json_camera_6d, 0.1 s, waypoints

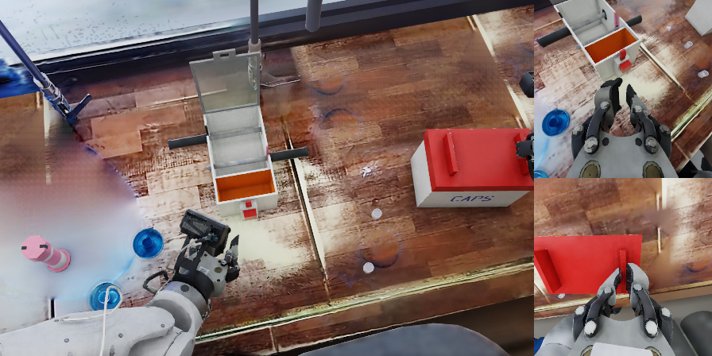R 463 -46 834, 0 4 100, 100 -1 0, 8. L -64 111 831, 38 -51 77, 91 36 -21, 6. Camera 898, 0 -38 -92
{"right": {"position": [0.463, -0.046, 0.834], "rotation": [-0.013, -0.999, 0.044, 1.000, -0.013, -0.002], "gripper": 0.008}, "left": {"position": [-0.064, 0.111, 0.831], "rotation": [0.175, -0.781, -0.599, 0.908, 0.364, -0.209], "gripper": 0.006}}

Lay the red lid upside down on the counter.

{"right": {"position": [0.463, -0.050, 0.825], "rotation": [-0.012, -0.999, 0.045, 1.000, -0.012, -0.002], "gripper": 0.000}, "left": {"position": [-0.059, 0.081, 0.784], "rotation": [-0.005, -0.841, -0.542, 0.881, 0.253, -0.401], "gripper": 0.028}}
